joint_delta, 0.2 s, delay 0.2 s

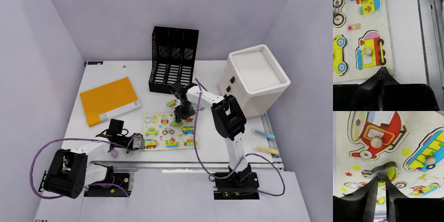R joints 35 122 93 -61 -1 99, 314 -43 29, -2 0 -100, -90 -43 2, 12. L joints -14 69 17 -14 55 70, 162 142 25, 4 -85 -52, -99 4 -14, 0. Camera -169 9 957, 51 2 -86, 0 -100 -2

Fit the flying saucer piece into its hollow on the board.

R496501495514500495488 L501503497485472500500
